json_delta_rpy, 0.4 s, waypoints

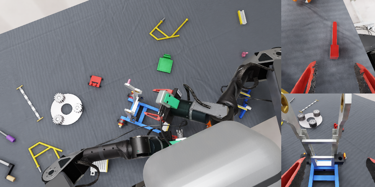R 322 -32 213, 64 59 -49, 68 -73 -1, 79. L 151 -60 50, -26 -59 -76, -94 34 5, 46. Camera 217 68 923, 21 -10 -97, -44 -90 0

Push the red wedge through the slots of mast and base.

{"right": {"position": {"x": -0.1, "y": 0.0, "z": -0.2}, "grip": 0.87}, "left": {"position": {"x": -10.2, "y": -28.1, "z": -34.4}, "rotation": {"roll": 0.1, "pitch": -0.2, "yaw": -0.4}, "grip": 0.49}}
